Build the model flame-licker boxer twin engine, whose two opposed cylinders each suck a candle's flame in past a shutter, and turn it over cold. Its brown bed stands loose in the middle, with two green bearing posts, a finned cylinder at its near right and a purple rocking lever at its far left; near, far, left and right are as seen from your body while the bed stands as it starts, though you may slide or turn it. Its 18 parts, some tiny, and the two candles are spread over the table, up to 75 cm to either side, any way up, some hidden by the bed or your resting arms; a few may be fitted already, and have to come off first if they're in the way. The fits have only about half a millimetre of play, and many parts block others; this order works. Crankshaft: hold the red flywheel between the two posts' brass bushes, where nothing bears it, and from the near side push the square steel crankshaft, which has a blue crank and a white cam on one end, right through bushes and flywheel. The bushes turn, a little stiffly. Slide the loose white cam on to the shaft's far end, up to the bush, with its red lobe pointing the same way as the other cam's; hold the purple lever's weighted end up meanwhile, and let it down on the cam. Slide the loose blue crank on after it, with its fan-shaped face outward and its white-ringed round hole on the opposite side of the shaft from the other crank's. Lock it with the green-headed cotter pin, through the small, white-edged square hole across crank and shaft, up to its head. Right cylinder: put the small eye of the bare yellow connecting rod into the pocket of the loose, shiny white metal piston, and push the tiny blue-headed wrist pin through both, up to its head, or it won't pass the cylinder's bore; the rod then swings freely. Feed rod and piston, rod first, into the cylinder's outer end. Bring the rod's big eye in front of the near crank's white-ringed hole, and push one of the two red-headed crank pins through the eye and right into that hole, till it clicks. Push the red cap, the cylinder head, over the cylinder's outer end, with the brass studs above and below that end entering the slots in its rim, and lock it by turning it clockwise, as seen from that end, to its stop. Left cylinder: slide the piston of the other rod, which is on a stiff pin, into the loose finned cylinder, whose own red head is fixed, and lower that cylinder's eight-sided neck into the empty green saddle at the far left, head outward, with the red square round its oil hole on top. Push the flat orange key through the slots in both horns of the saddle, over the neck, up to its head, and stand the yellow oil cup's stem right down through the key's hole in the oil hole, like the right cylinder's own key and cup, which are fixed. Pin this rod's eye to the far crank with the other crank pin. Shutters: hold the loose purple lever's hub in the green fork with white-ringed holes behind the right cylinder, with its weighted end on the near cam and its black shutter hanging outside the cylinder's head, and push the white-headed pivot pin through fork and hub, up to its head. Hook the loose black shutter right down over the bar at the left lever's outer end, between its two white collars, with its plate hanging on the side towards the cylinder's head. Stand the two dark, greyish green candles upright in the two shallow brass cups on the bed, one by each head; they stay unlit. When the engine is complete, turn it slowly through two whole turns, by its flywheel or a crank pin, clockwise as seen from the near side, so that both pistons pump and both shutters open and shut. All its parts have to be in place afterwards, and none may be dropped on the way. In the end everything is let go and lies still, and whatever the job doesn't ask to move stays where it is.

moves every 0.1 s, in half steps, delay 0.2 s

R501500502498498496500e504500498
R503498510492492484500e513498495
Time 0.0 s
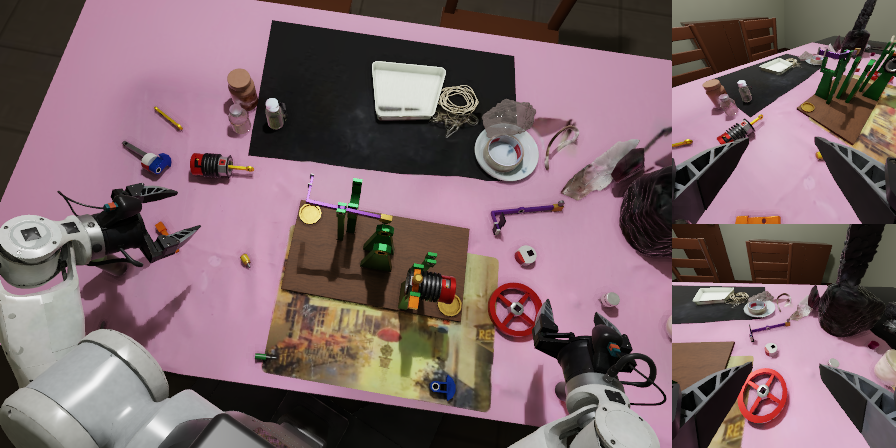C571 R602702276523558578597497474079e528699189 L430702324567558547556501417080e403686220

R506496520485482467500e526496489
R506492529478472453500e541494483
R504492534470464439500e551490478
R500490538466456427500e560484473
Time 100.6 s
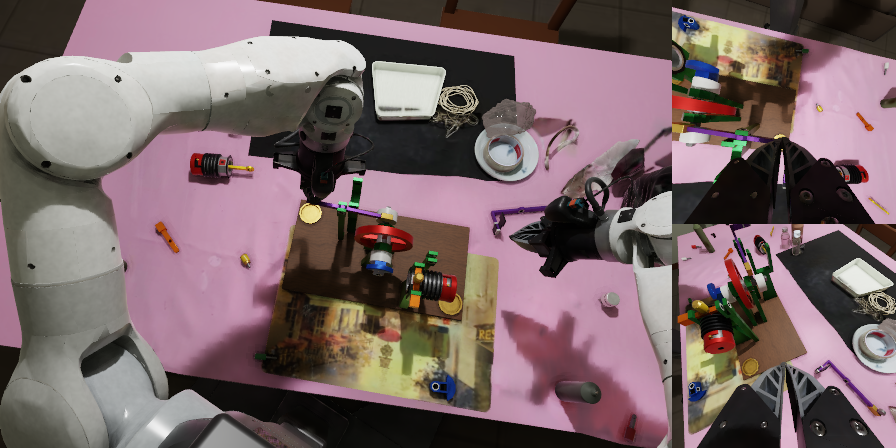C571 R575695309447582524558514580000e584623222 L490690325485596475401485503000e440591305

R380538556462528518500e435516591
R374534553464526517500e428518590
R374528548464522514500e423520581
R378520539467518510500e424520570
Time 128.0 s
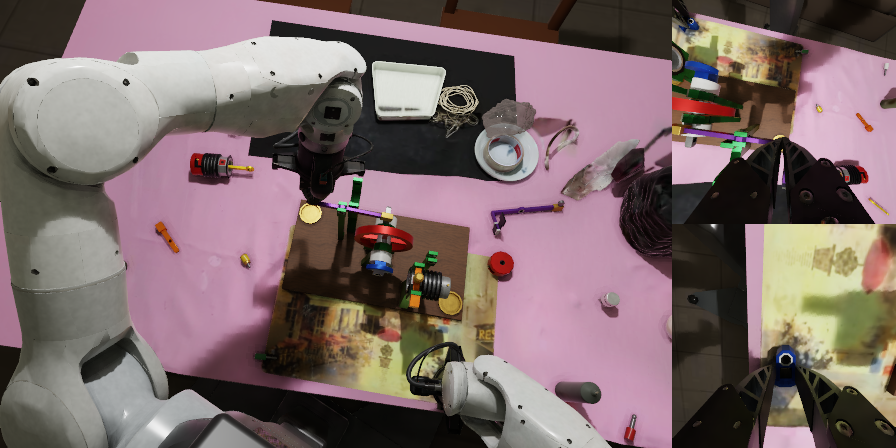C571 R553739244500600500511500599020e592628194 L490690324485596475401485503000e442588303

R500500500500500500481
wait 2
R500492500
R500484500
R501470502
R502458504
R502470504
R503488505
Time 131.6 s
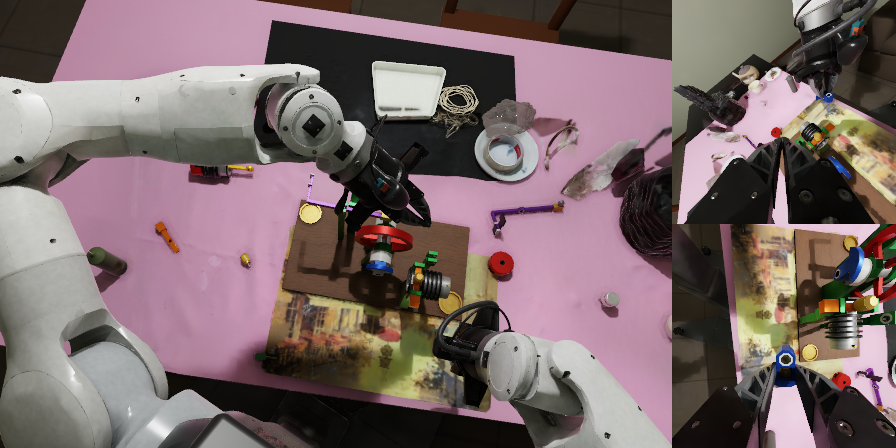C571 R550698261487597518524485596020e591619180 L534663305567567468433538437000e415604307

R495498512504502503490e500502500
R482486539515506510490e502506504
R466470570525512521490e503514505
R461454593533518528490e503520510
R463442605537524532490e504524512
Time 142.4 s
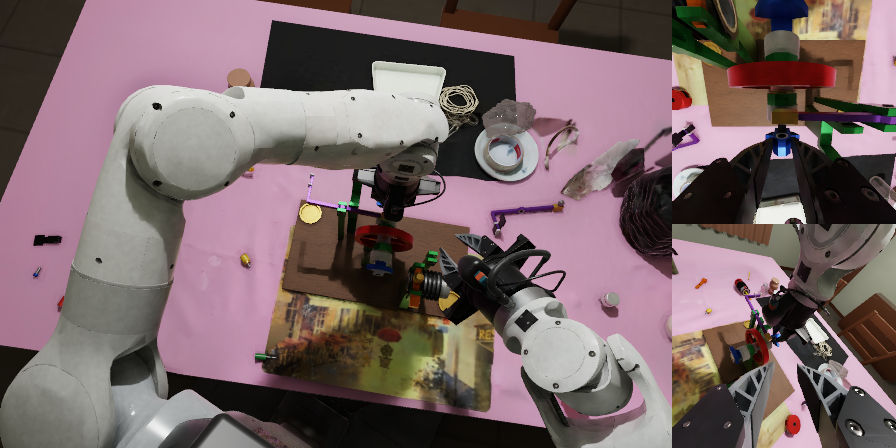C571 R544667296470565570567462564026e591627177 L526703329499600501402499519020e461599304

L497500490
L497500490
L497500490
L497500490
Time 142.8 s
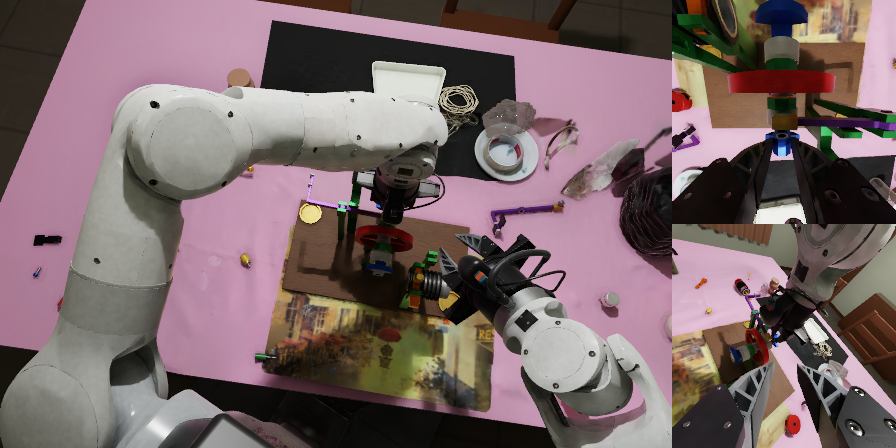C571 R544667296470565570567462564026e591627177 L526703328499600501402499519020e461599304

L499500489
L498500492
L499500494
L498500496
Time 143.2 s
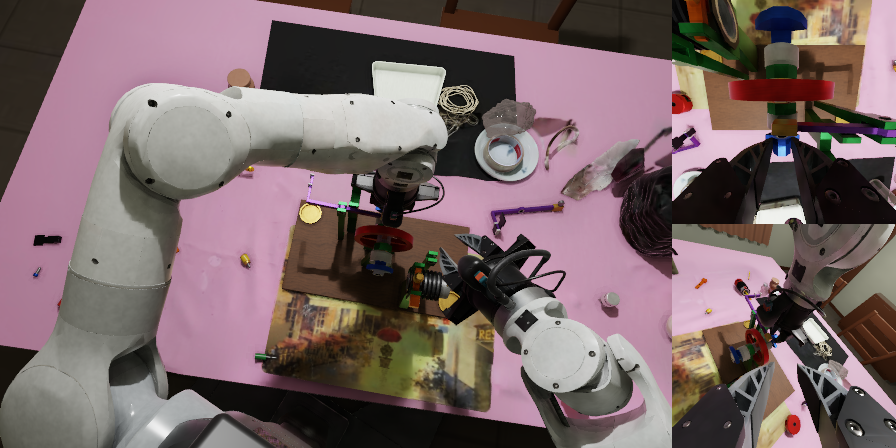C571 R544667296470565570567462564026e591627177 L525703326499600501402499519020e461598304

hold
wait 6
L500500500500500500514
L500500500500500500507
L500500500500500500505
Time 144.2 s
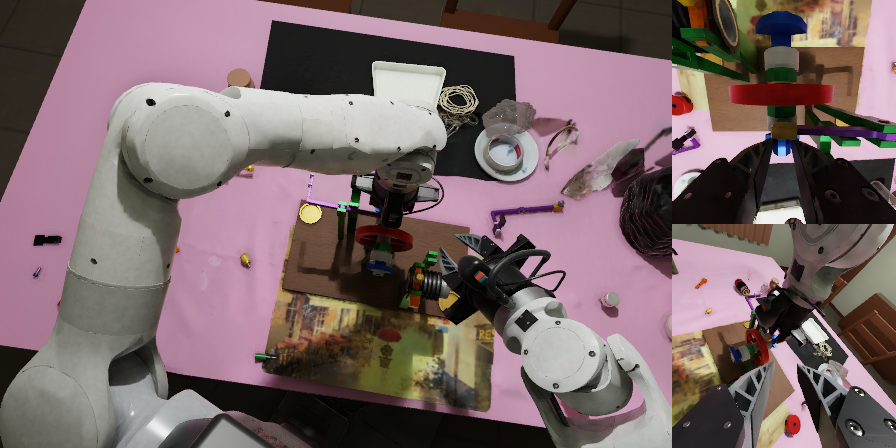C571 R544667296470565570567461564026e591627177 L525703326499600500402499519021e460598304

hold
hold
hold
hold
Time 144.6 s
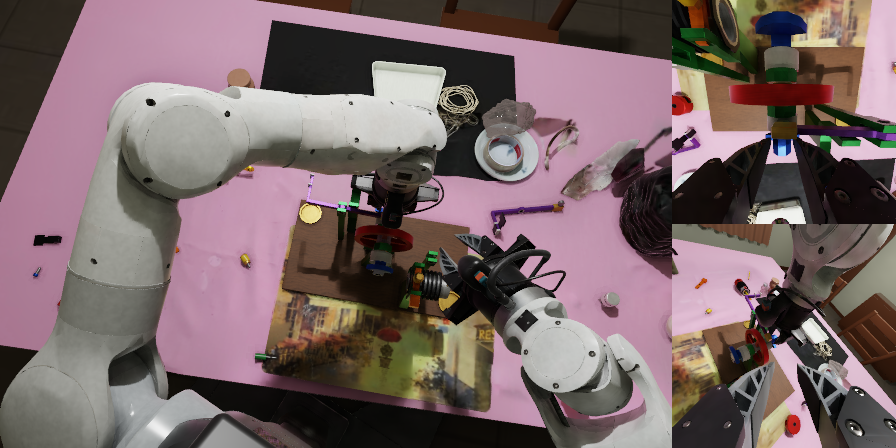C571 R544667296470565570567461564026e591627177 L525703326499600500402499519027e460598304

L500496500
L500494500
L500486500
L499478498
L502472499
L500472500
L500484500
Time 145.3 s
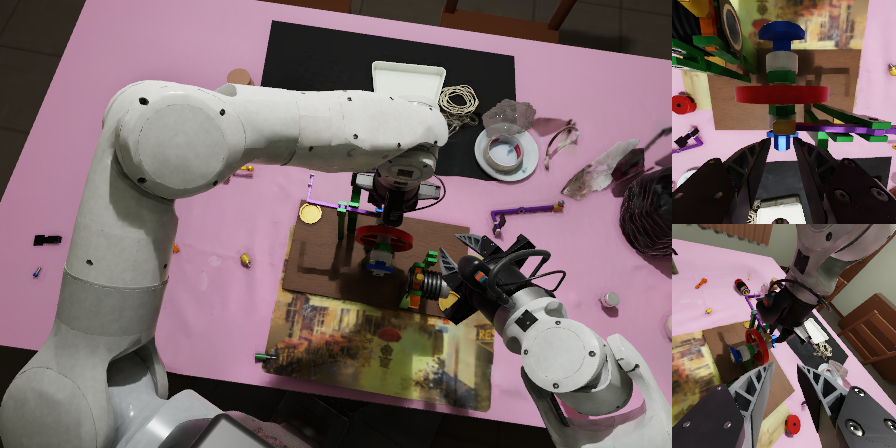C571 R544667296470565570567461564026e591627177 L525699326499600500402499518027e460596304

L500494500
hold
hold
L497482495498504501500e491492500
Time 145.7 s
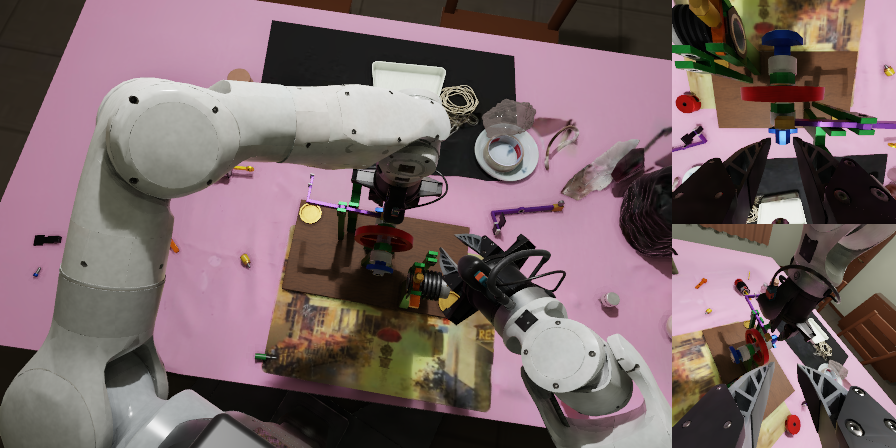C571 R544667296470565570567461564026e591627177 L525697326499600500402499518027e458595303

L489434479496510502500e470474495
L481382467494518501500e445456490
L474352464497526499500e434448485
L473360469502526499500e435454484
L480402479504520498500e455470487
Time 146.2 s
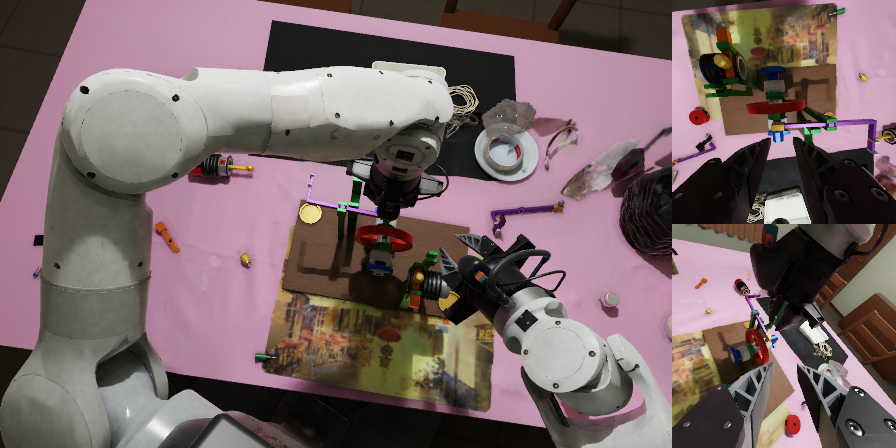C571 R544667296470565570567461564026e591627177 L521681321496600497404497528027e452590302

L494458492504508498500e481488494
L499490498
hold
hold
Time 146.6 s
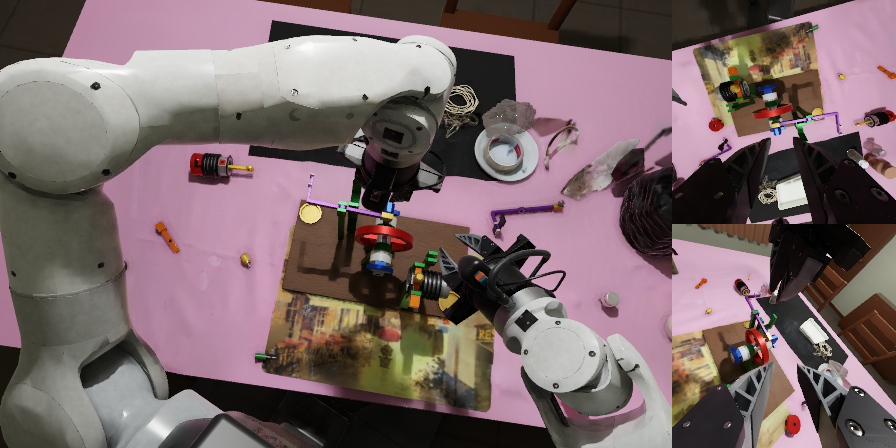C571 R544667296470565570567461564026e591627177 L518665317497600499408498538027e444584300

hold
L496508500499502503500e501504502
L483528498499506507500e500512509
L467556497499512512500e498524517
L450582490498518517500e495536525
L434604483498524522500e493548531
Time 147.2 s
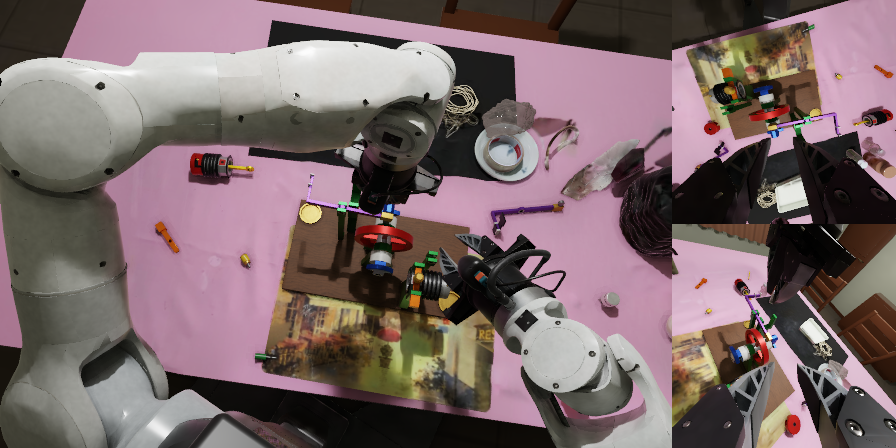C571 R544667296470565570567461564026e591627177 L515670317492600500410493542027e444587302

L422618471497532524500e491560534
L413626460492538524500e487568536
L409628446490542523500e485576535
L405626435489546522500e480582531
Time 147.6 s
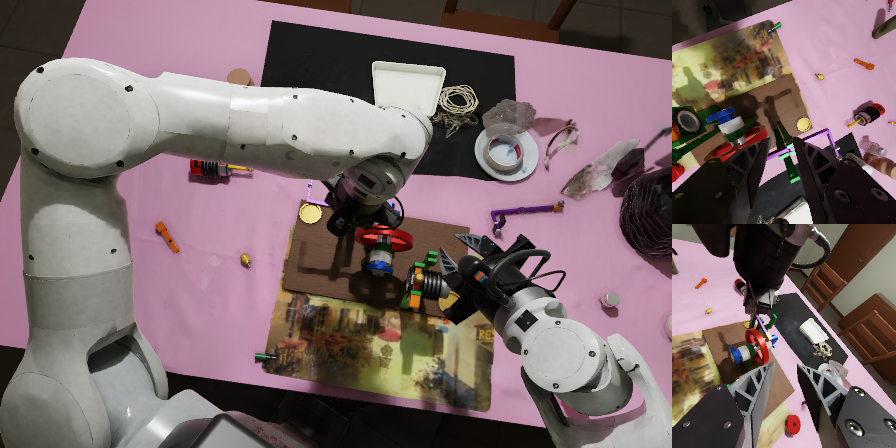C571 R544667296470565570567461564026e591627177 L502689314479598503421481558027e442596307

L405618423487550518500e477586526
L411608411485550515500e473586521
L417596399482550509500e472586515
L424582393481550503500e466582509
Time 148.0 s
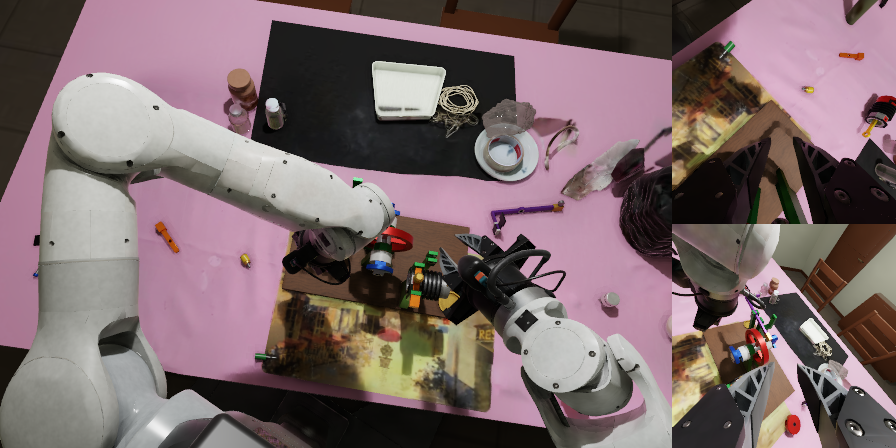C571 R544667296470565570567461564026e591627177 L484713303467594507448476582027e438612313

L432566389481548499500e463578503
L440550387480542497500e465572498
L450536393479538495500e465566494
L462522402482534491500e466556491
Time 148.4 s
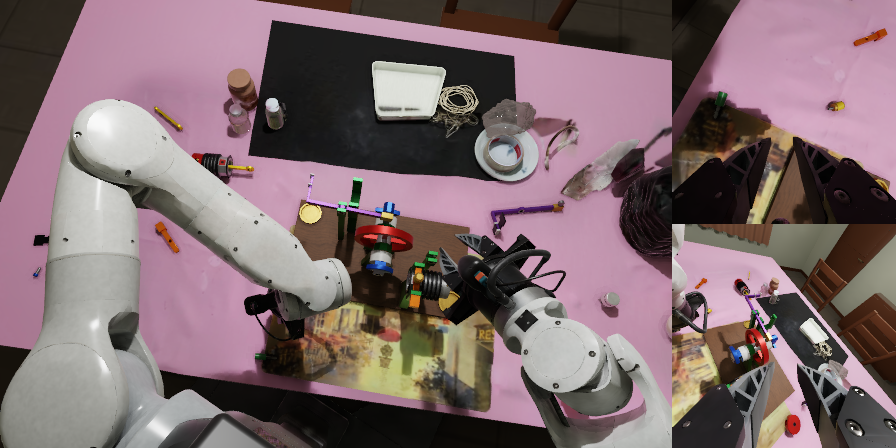C571 R544667296470565570567461564026e591627177 L470728283469595509480484597027e431627314

L470512412484526490500e470546491
L477506426486520491500e475536491
L485502445489514492500e480526492
L490500464493508495500e488516495
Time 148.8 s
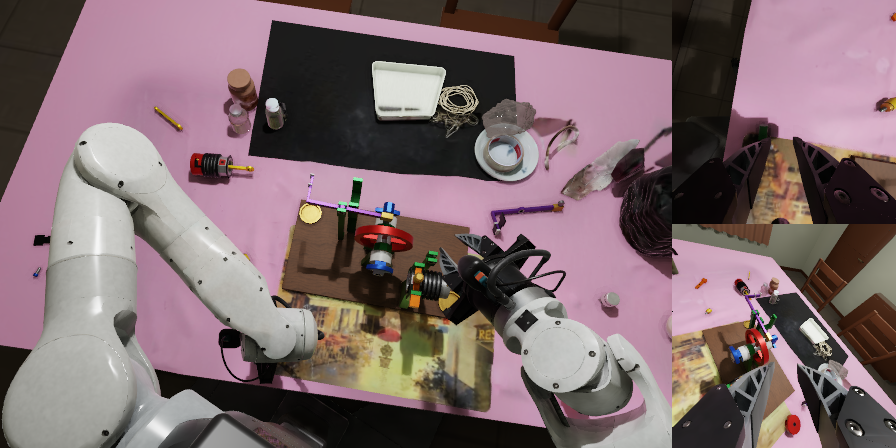C571 R544667296470565570567461564026e591627177 L463732264478597504504497600027e425638313

L493500483e496506497
L497502495
hold
hold
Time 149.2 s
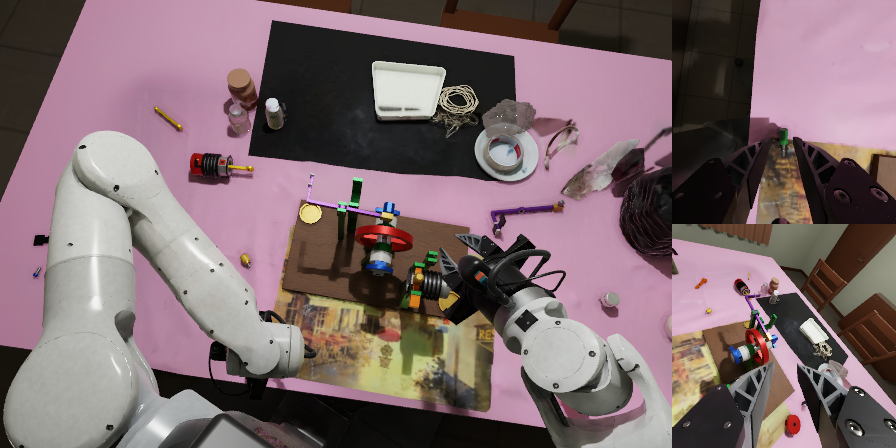C571 R544667296470565570567461564026e591627177 L462732260480598502507499600027e423640312

hold
L496510502498502501500
L493520504
L493516504e516486505
L492516502e525480509
L497518508
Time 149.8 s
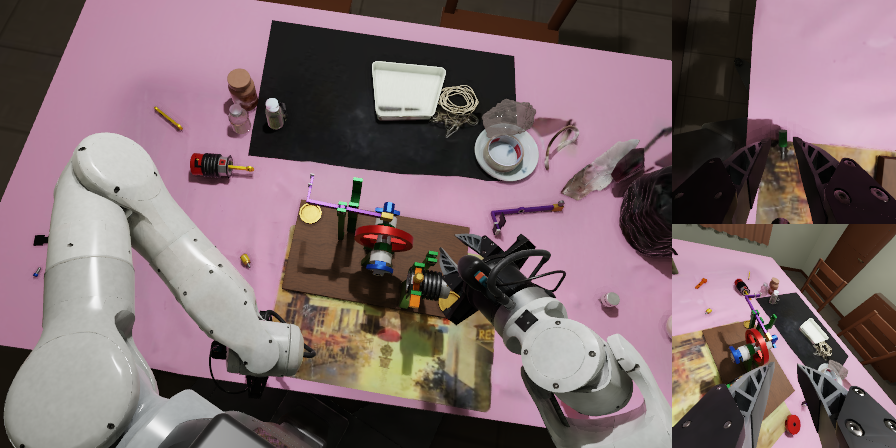C571 R544667296470565570567461564026e591627177 L461735259480598500507501600027e423641312

L496518505
L496514500
L495514498e518492504
L496510500e523486506
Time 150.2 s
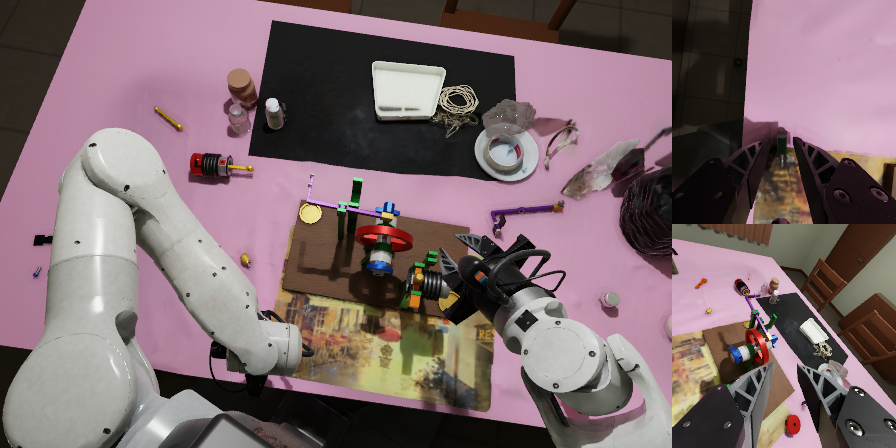C571 R544667296470565570567461564026e591627177 L461738260480598502508500600027e426639313

L498506505
L500504504
hold
L500500500500502500473
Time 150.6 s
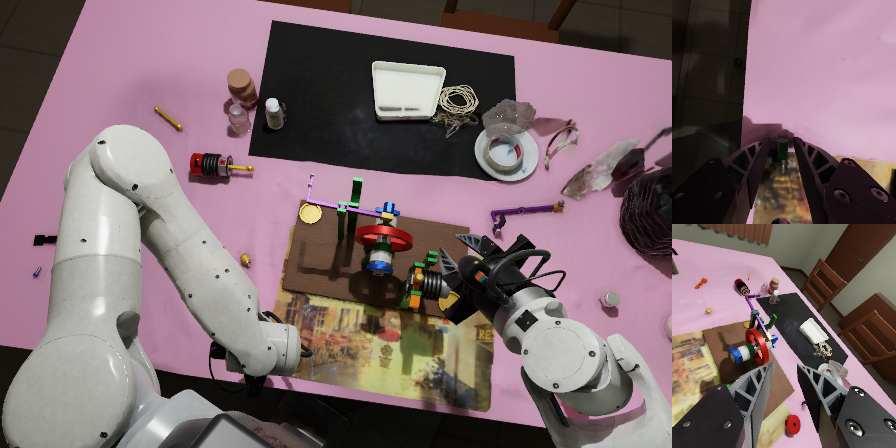C571 R544667296470565570567461564026e591627177 L460739260480598501508500600027e428638313

L500500500500502500473
L499500498500502500486
L500500500500500500490
L500500500500500500490
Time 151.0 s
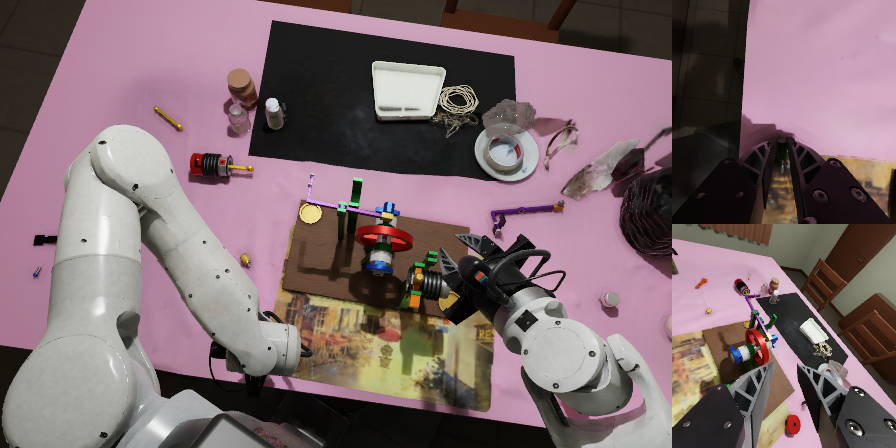C571 R544667296470565570567461564026e591627177 L460739260480598501508500600011e428638313

L500500500500500500490
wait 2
L500492500
L500486500
L500476500e512472505
L500472500e514464504
L501470502
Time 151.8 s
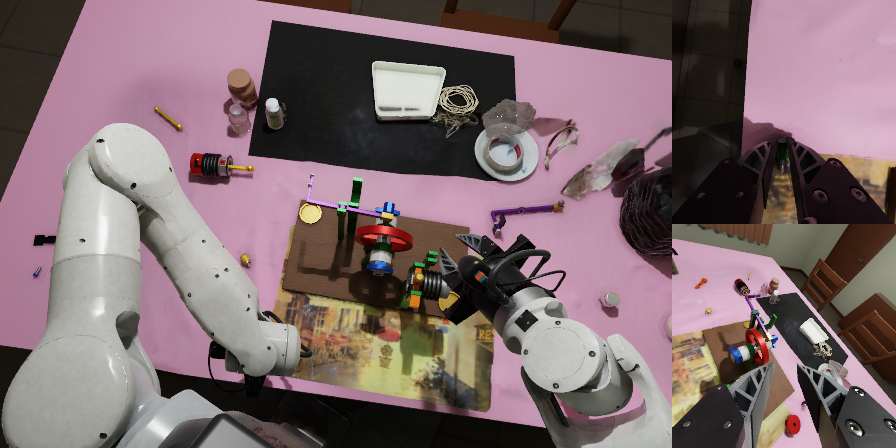C571 R544667296470565570567461564026e591627177 L460738260480598501508500600011e428636313

L500482500
L503494501
hold
hold
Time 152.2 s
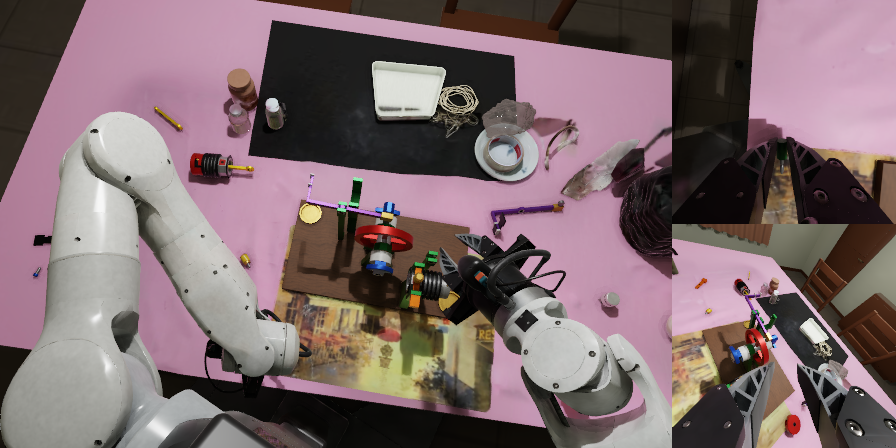C571 R544667296470565570567461564026e591627177 L460733260480598501508500600011e430631314

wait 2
L501498502500498500490e500498500
L506494508501490502490e500492500
L515488515504480503490e501484502
L525480525507470501490e501478502
L529472530507462501490e500470500
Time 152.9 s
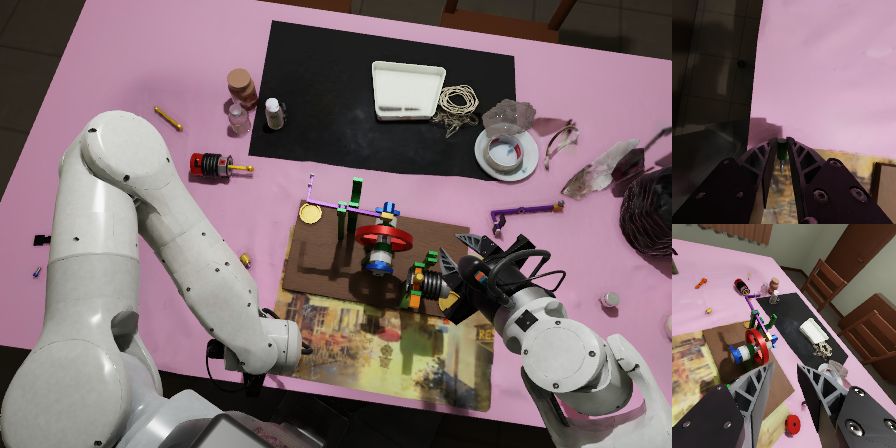C571 R544667296470565570567461564026e591627177 L461732261478598500501500600011e430630314

L534466534509456500490e498464501
L536462538510452502490e497462499
L536456533508452503490e499462498
L535450529508452503490e498462496
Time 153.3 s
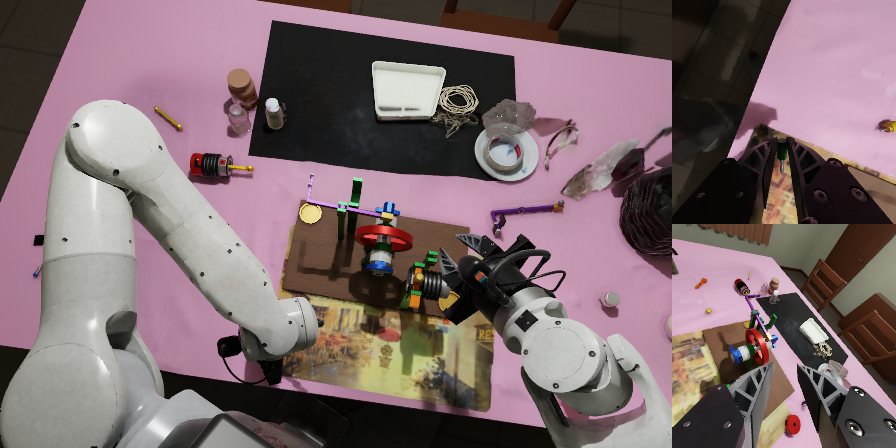C571 R544667296470565570567461564026e591627177 L466725266476597498470495595011e430624314

L533446524506452503490e497462495
L530448518506456503490e495466496
L527452513504462503490e497470495
L522458507501468502490e495474496
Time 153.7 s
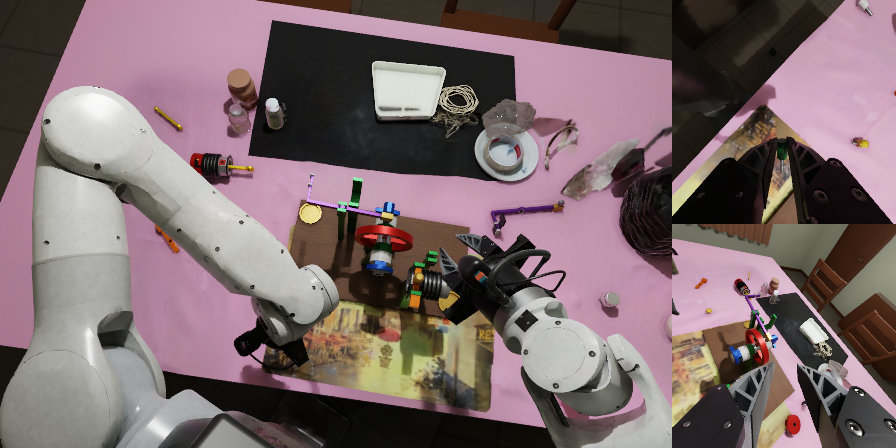C571 R544667296470565570567461564026e591627177 L472715270474596493440489579011e430617314

L517466507503476501490e495480496
L510480506503486501490e498488496
L505492504e499494498
L502498504
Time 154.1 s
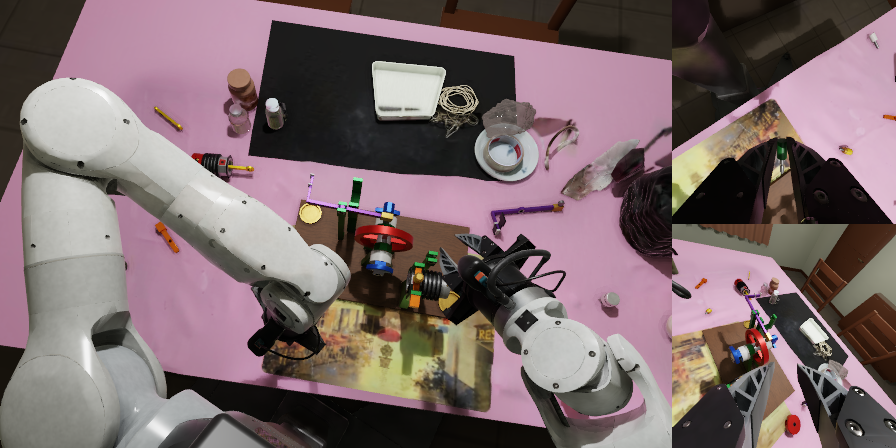C571 R544667296470565570567461564026e591627177 L475709270474596489428488568011e429613313

hold
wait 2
L502500504501496502490e503498501
L510500515503486505490e511494499
L519500533508470507490e520488499
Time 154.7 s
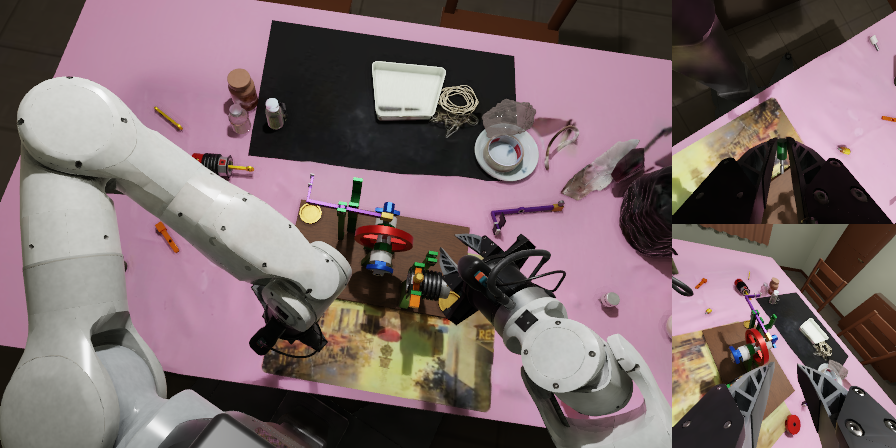C571 R544667296470565570567461564026e591627177 L475708271473596489426487566011e430612313

L531498549513456511490e529482499
L540494563516444514490e538476496
L551488575519432515490e546472494
L557478583522424516490e551468489
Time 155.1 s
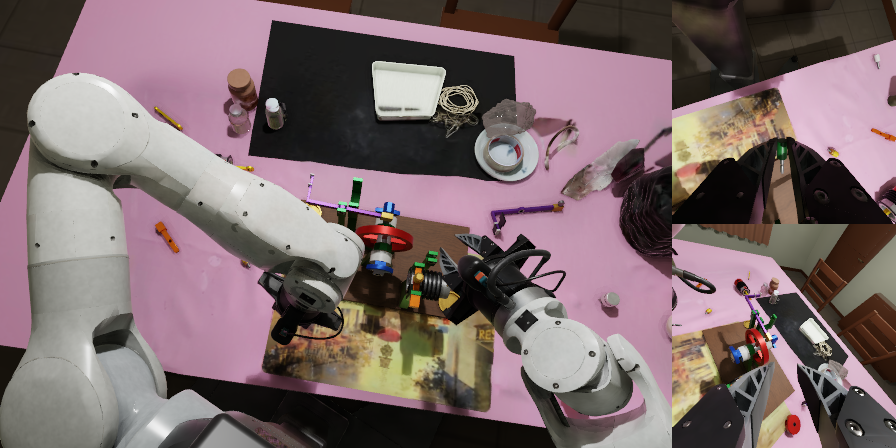C571 R544667296470565570567461564026e591627177 L481707279469594487411477540011e435609312

L566468587525418514490e555464485
L575458587527414513490e558464481
L582448583525412509490e560464477
L592436576522412507490e559464471
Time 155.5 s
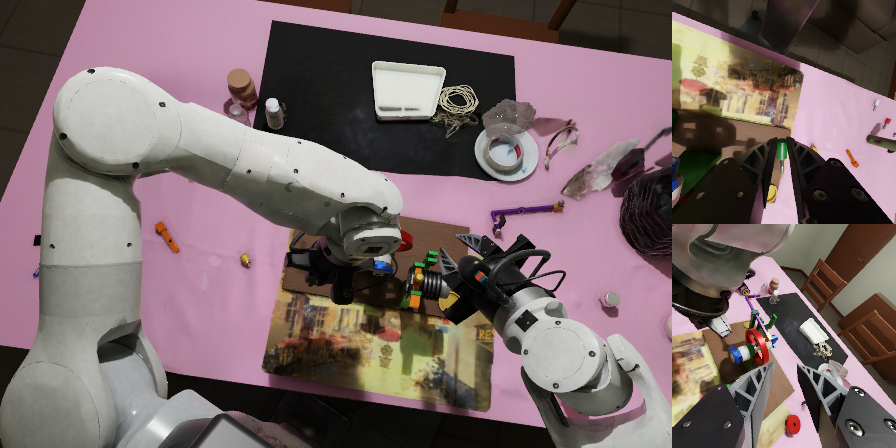C571 R544667296470565570567461564026e591627177 L492702293468593483407465487011e445603310

L595426570520414503490e558464469
L599420559517420498490e553466468
L598416548515428494490e546470467
L592416538511436492490e541474467
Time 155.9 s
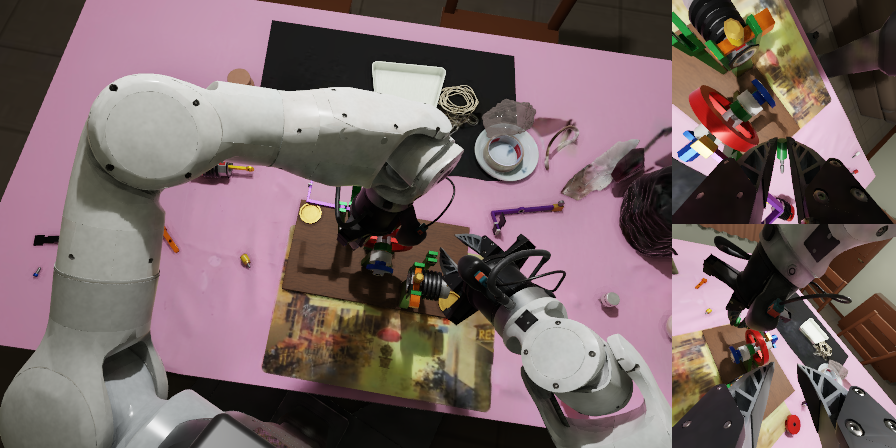C571 R544667296470565570567461564026e591627177 L510689306476594477436467430011e456596304

L584420526506446490490e536476470
L569430520504456491490e529482473
L552448513503468492490e519488481
L530470509502482495490e511492490
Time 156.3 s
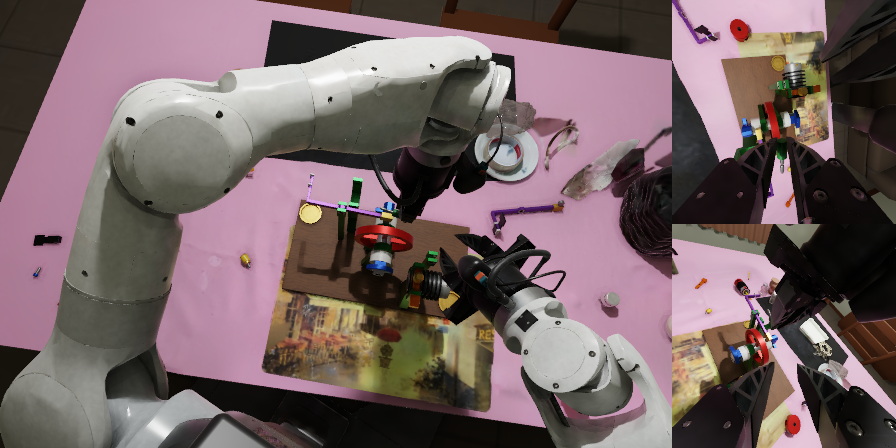C571 R544667296470565570567461564026e591627177 L529672312492596475471474408011e464591298

L510488506502494499490e504496495
hold
hold
hold
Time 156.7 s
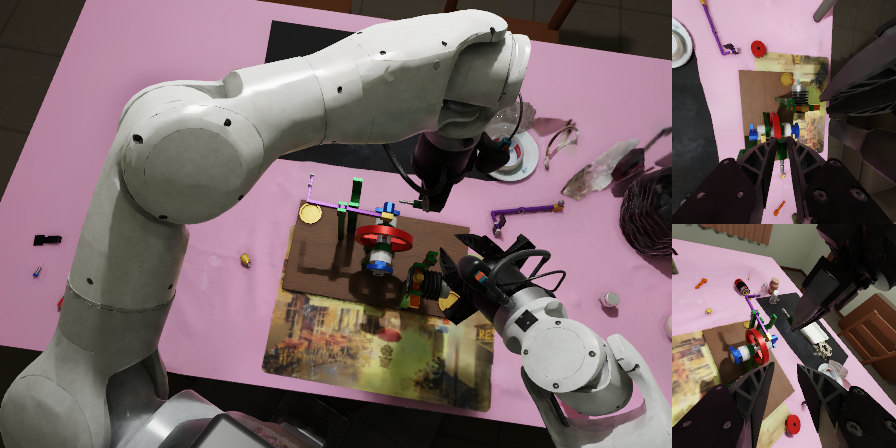C571 R544667296470565570567461564026e591627177 L534666313498597475481475405011e467590296

hold
L504518507e503512505
L514560522e516542518
L524612533500502500490e531582529
L526652532e538610530
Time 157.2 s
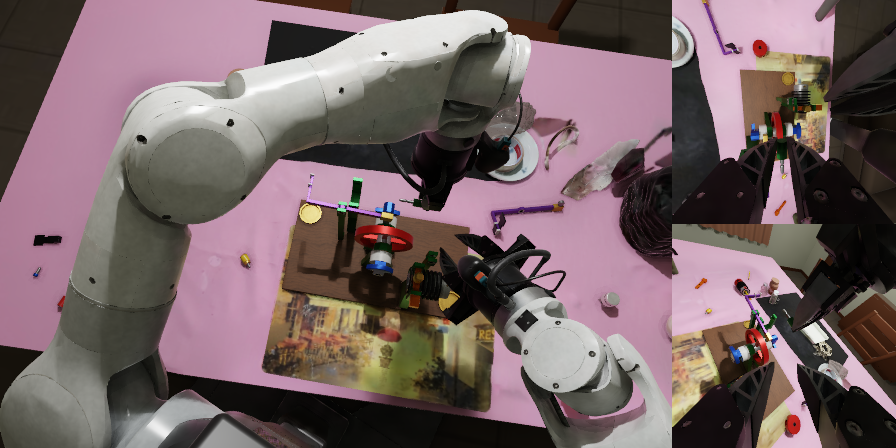C571 R544667296470565570567461564026e591627177 L535669314498597476481476405011e468593297

L519666524e535620524
L509650513e525608514
L502602504e514572506
L501546497e505532502
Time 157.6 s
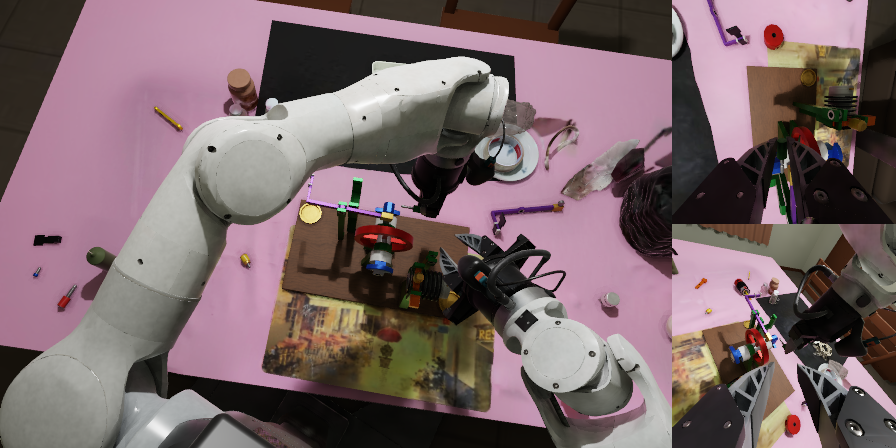C571 R544667296470565570567461564026e591627177 L539697321497597476480476405011e474611301

L502510499
hold
hold
hold
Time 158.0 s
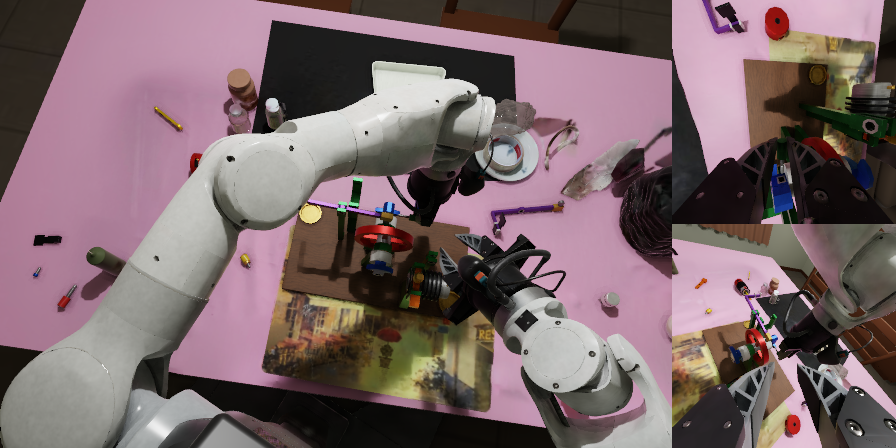C571 R544667296470565570567461564026e591627177 L539706321497597475481475405011e476619302

L496500502500498500490
L493500504
L488500504
L488500504501498502490
L488500502e497484499
L487500500e497480499
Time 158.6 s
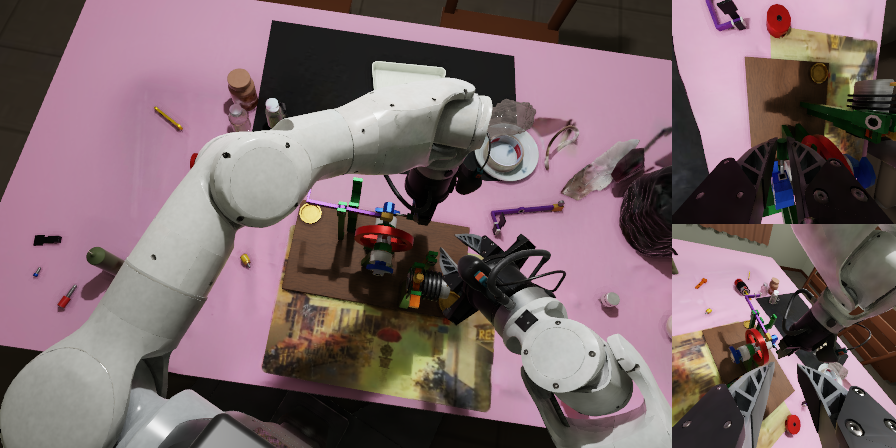C571 R544667296470565570567461564026e591627177 L538706322497597476482476405011e475618303

L485500506
L488500502
L488500504
L489500501
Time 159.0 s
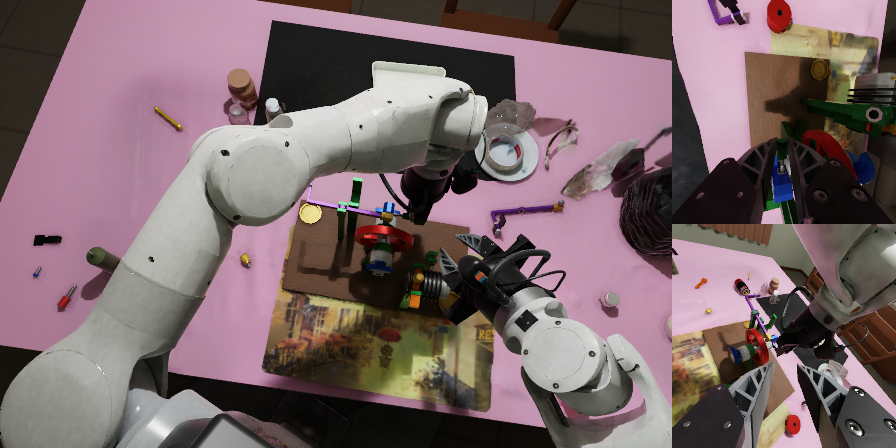C571 R544667296470565570567461564026e591627177 L536706322497597476482476405011e474615303

L492500502
L492498502e502484495
L491500500e503482494
L488500502
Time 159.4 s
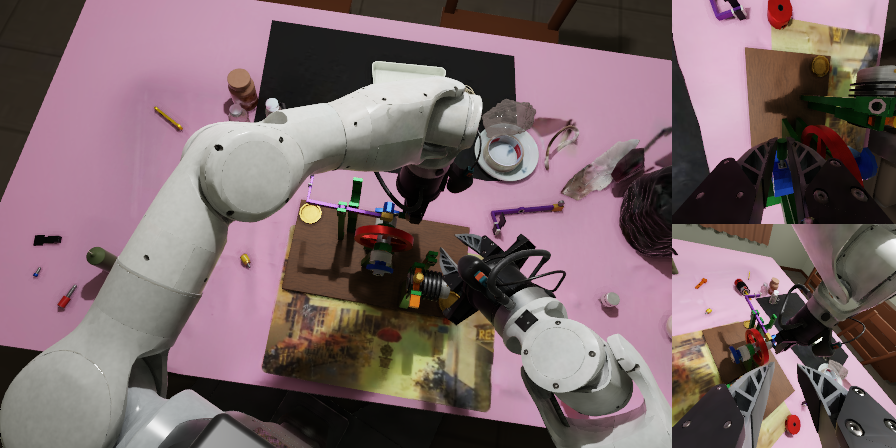C571 R544667296470565570567461564026e591627177 L534706322497597475483475405011e473614303

L489500501
L494500501
L492500502
L489500501
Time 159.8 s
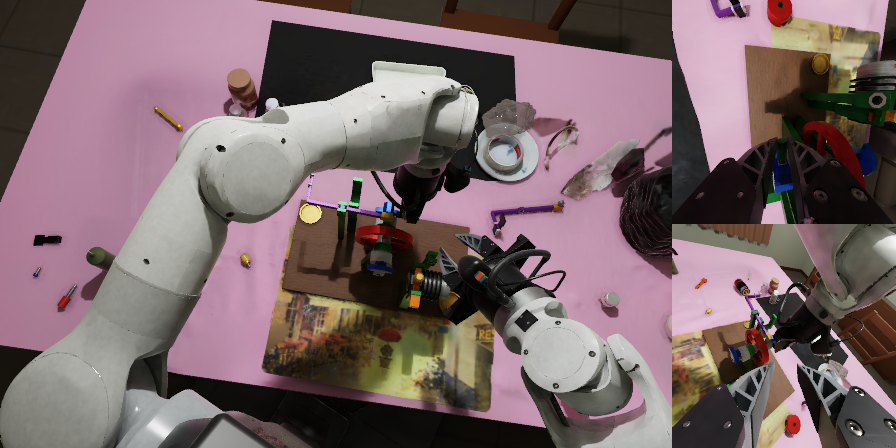C571 R544667296470565570567461564026e591627177 L533706323497597476482476405011e473612303

L489500501e502486495
L491500500e505486493
L492500502
L496500500
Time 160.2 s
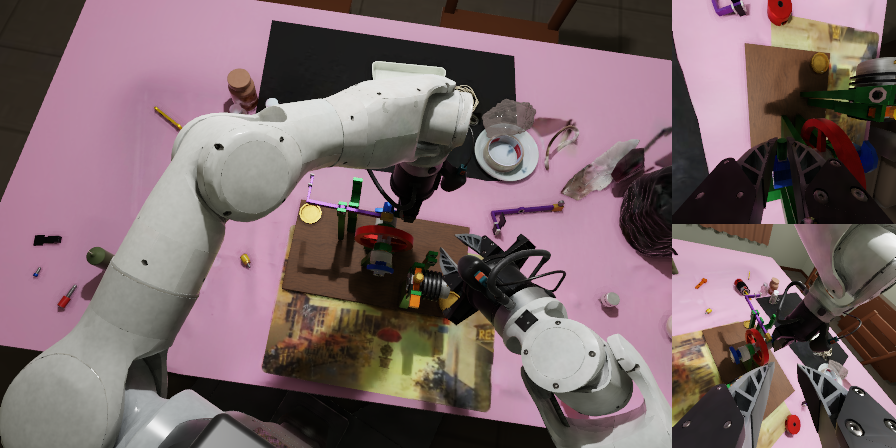C571 R544667296470565570567461564026e591627177 L532706323497597476483476405011e472611303

L496500500
L496500500
L496500500
L496502500
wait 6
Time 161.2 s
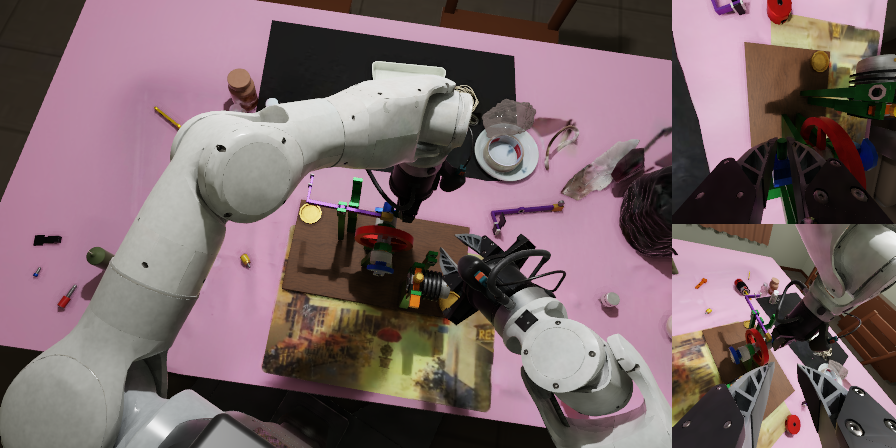C571 R544667296470565570567461564026e591627177 L531706323497597476482476405011e473610302

hold
hold
L498500501
L500500500
L500500500498500501514
L500500500498500501507
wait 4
